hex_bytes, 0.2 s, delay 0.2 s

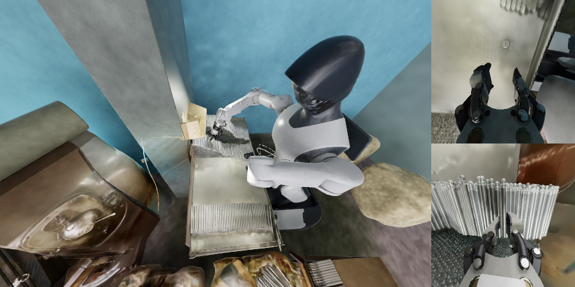R -55 830 731, -46 83 -30, -85 -51 -11, 12. L 273 945 511, -9 93 36, 97 0 23, 43. Camera 1009, 0 77 64, 100 1 0

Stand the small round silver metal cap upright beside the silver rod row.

800800800800800800EA88B0814857800800800A64
